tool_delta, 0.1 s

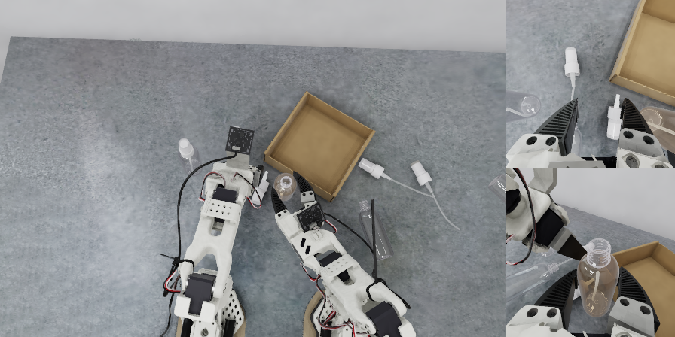R 54 751 200, -49 26 83, 86 -4 51, 37. L -13 772 242, 13 80 58, 98 -2 -19, 43. Camera 848, 0 96 29, 100 -1 0

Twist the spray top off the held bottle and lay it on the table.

R482493504502498502463 L505488494502501497501
